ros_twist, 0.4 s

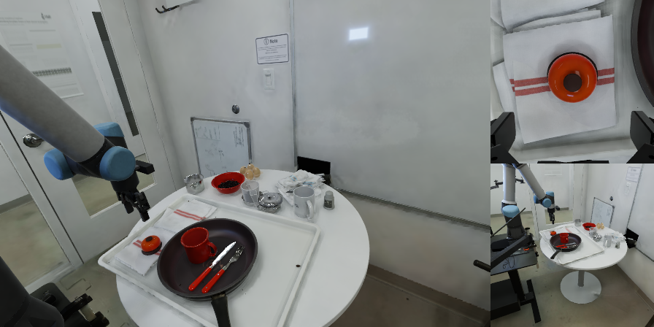R 358 185 171, -1 0 -100, -2 -100 0, 85. Camera 67 -510 611, 71 56 -43, 56 -82 -12

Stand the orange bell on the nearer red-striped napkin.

twist: {linear: {x: 0.001, y: 0.000, z: 0.004}, angular: {x: 0.00, y: 0.00, z: 0.00}}
gripper: {position: 0.085}
